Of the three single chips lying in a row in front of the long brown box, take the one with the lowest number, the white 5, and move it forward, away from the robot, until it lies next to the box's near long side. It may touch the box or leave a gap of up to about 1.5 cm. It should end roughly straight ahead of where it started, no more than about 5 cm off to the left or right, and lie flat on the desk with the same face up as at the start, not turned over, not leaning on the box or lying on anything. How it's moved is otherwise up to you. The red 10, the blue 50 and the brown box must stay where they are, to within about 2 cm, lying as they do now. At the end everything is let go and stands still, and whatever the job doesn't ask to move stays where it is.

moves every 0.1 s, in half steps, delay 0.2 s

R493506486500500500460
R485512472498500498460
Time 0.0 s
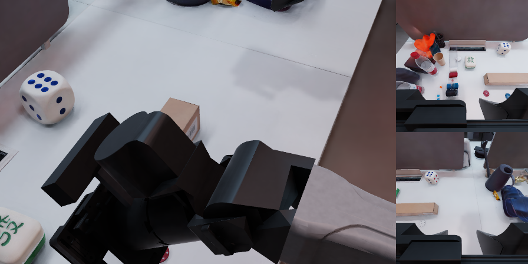C546 R542636466434568532544500590073 L477634327432567529539499592074

R471526445498500498465
R461540424497502495486
R452560408495504493507
R449580404494508489500
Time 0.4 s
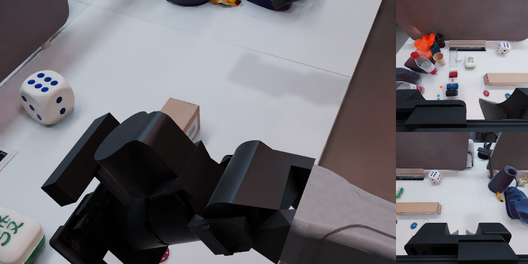C546 R539636460432567530541500591022 L477634327432567529539499592074

R446596405495512485500
R446598407495514485500
R447596409496514489500
R449594410498514491500
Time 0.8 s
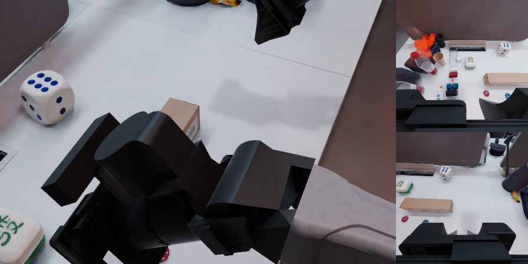C546 R528645439434571526537500593024 L477634327432567529539499592074

R449598412497514493500
R448602414498514491500
R451606420497512493500
R450600426497512495500
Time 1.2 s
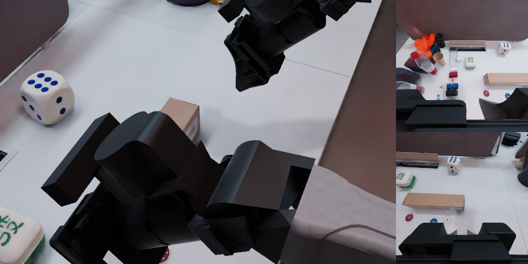C546 R521657424438574525537499593024 L477634327432567529539499592074

R454586437498510500500
R458578448497510504500
R467566462497508504500
R473560472497506504500
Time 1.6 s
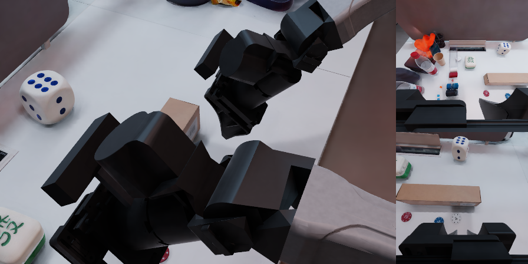C546 R515675411443578526539498592024 L477634327432567529539499592074

R481548482
R488540487
R495532493
R501528496
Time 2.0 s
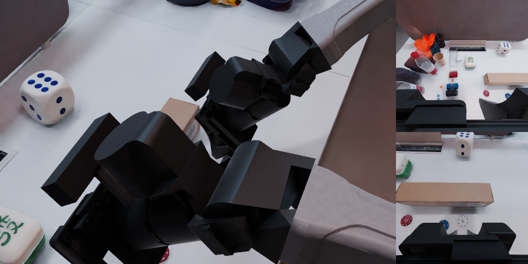C546 R511680408441577525540500592024 L477634327432567529539499592074

R506528499503504495500
R508528500504504493500
R508528500504502493500
R508528500504502493500
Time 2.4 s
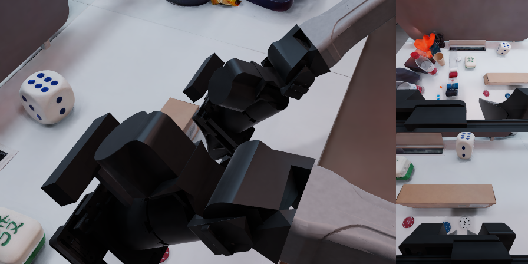C546 R510680407440576525541502591024 L477634327432567529539499592074

R508522500503502495500
R506512501
R505504503
R505502503
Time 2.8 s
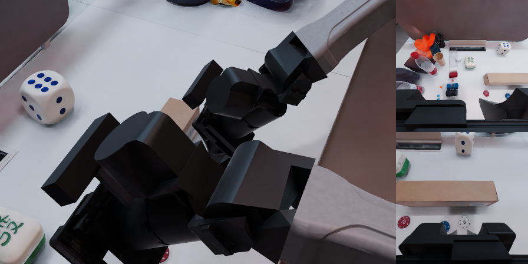C546 R511683407442577526541500591024 L477634327432567529539499592074

R505504503
R505504503
R505504503
R506504501
R504502501
R504502501
R504502501
hold
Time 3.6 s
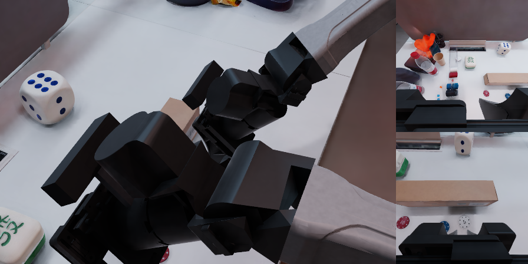C546 R511684407442577527542499591024 L477634327432567529539499592074

hold
R490508508500500500476
R478516518500500500476
R471522523500500500489
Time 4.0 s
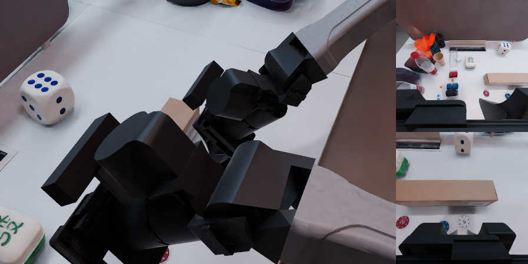C546 R511684407443577527542499591018 L477634327432567529539499592074

R463522521
R465516513
R467506501496496507500
R469504492494494509500
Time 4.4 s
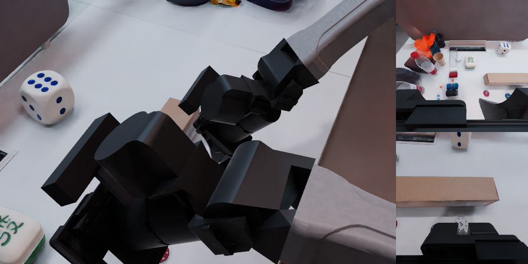C546 R511689410446579530543496590000 L477634327432567529539499592074

R473506490494494509500
R477514491494494507500
R483520494497494505500
R486524497497496504500
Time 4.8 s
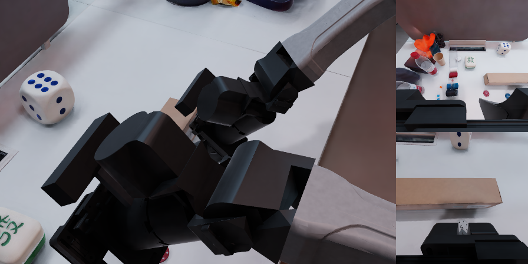C546 R508690410444578529543497590000 L477634327432567529539499592074

R488526498
R488518498
R488510498
R490510498
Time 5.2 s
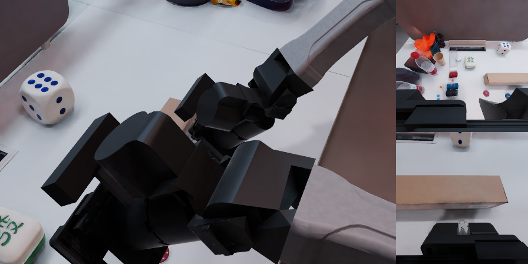C546 R508693410444578528543498590000 L477634327432567529539499592074

R492512498
R494512499
R494512499
R496510499
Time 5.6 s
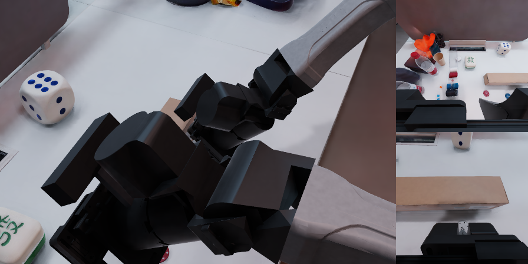C546 R507693410443577528543499590000 L477634327432567529539499592074

R500510500
R504510501
R506510501
R506510501
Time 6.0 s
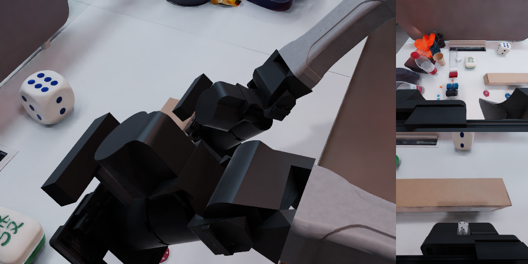C546 R506693410441576527542500591000 L477634327432567529539499592074

R508510502
R508510502
R503510505
R499508506
R492508509
R485506511
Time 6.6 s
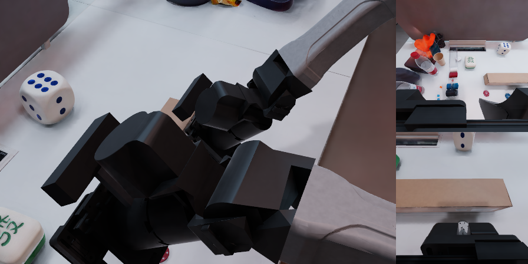C546 R505693410441576527542500591000 L477634327432567529539499592074

R485506511
R487504512
R491504512501500494500
R489506512501500494500
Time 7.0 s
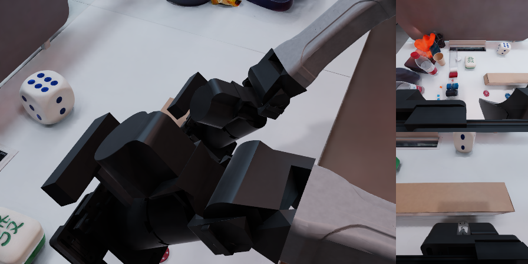C546 R503693411440576526542501591000 L477634327432567529539499592074

R494506511501500494500
R496504509504500493500
R496504509504500493500
R498504508504500493500
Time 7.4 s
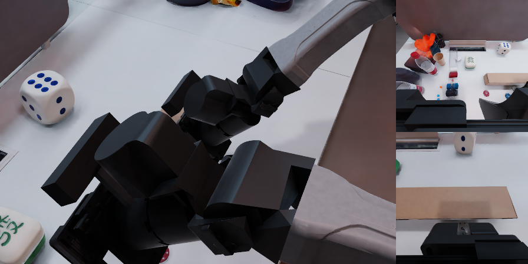C546 R500693412440576525541502591000 L477634327432567529539499592074

R505504507503500495500
R509504506502500492500
R509504506502500492500
R500500500500500500500
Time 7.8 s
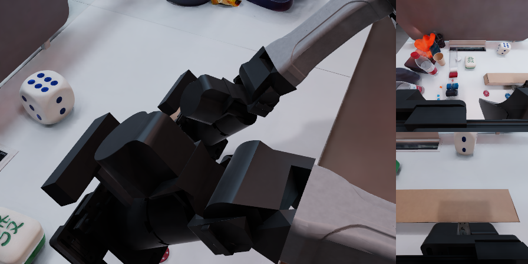C546 R499693412440576525541502591000 L477634327432567529539499592074

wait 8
R500488500
R500476500
R500454500500500500540
R500434500500500500540
R511408496500500500540
R512380490499500506540
R520358482498500512528
R524342474497502516518
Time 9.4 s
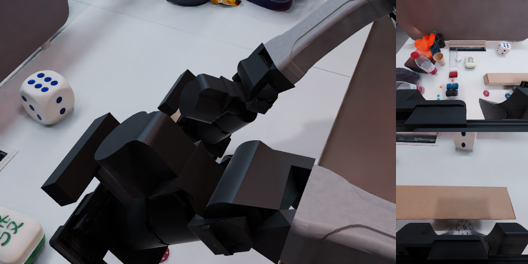C546 R502692412445580526540498591052 L477634327432567529539499592074

R523348470496502520500
R523366468496502518500
R519394479499504516500
R512412490499506514500
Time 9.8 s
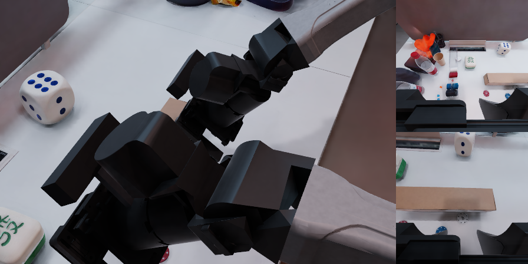C546 R507679410445580525539499592075 L477634327432567529539499592074

R503422496499506516500
R495424497498506518500
R487422495498504520500
R485422493498504520500
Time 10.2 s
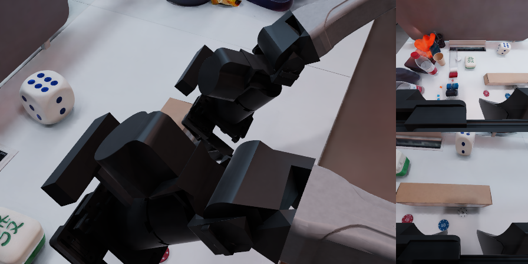C546 R511677409447581525539497592075 L477634327432567529539499592074

R485422493497504522500
R483422492497504522500
R483428492497504522500
R485446495499502516500
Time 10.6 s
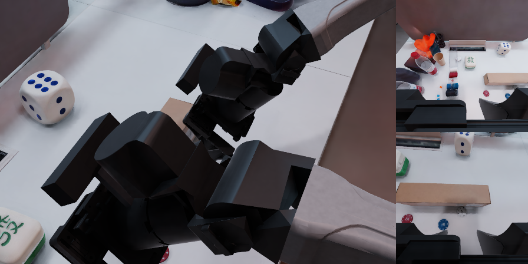C546 R511675409447581526540497592075 L477634327432567529539499592074

R494476501498502508500
hold
R504514503
R504516503
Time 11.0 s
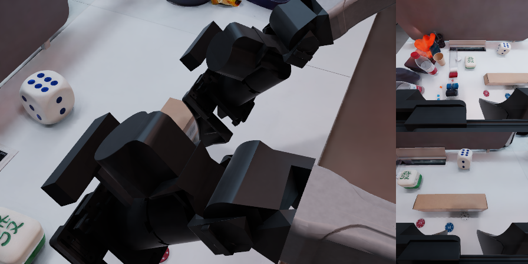C546 R509665408439575525541503591075 L477634327432567529539499592074

R504514503
R504514503
R504514501
R504514501
R502512500
R502510500
R500508498
R500508498
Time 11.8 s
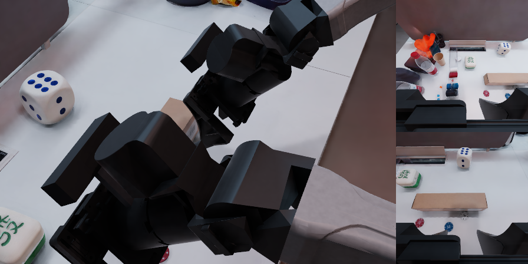C546 R509666408440576525541502591075 L477634327432567529539499592074

R498506498
R498504498
R498504498
hold
hold
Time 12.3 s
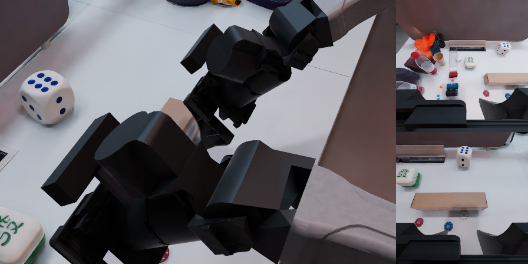C546 R509667408440576525541502591075 L477634327432567529539499592074

hold
hold
hold
hold
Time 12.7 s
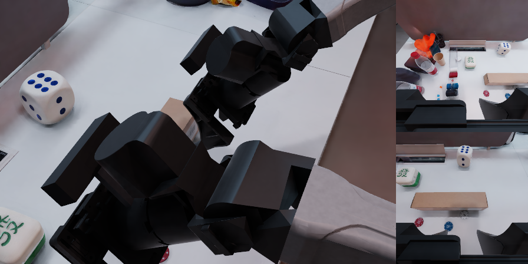C546 R509667408440576525541502591075 L477634327432567529539499592074

hold
hold
hold
hold
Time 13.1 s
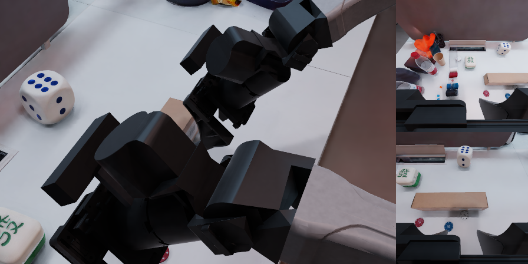C546 R509667407440576525541502591075 L477634327432567529539499592074

hold
hold
hold
hold
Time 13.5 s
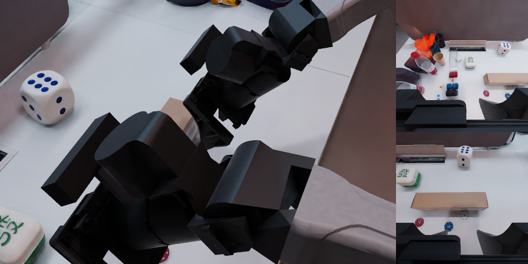C546 R509667408440576525541502591075 L477634327432567529539499592074

done
